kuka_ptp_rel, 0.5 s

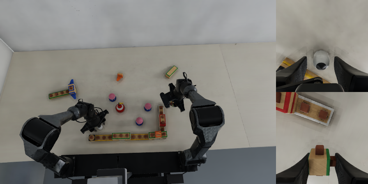R joints 4 105 -55 3 44 -106, 307 -274 51, 1 1 -100, 96 29 1, 42. L joints -31 102 -41 -14 39 -58, 194 151 26, -13 -9 -99, 63 -77 -1, 49. Camera -40 -48 1013, 40 -3 -92, -5 -100 1

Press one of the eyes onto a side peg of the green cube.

R: PTP_REL {A1 0.04, A2 -0.61, A3 -0.71, A4 -0.05, A5 1.32, A6 0.14}
R: GRIP(0.0)
L: PTP_REL {A1 -0.02, A2 0.40, A3 0.05, A4 -0.17, A5 -0.41, A6 0.18}
L: GRIP(49.9)
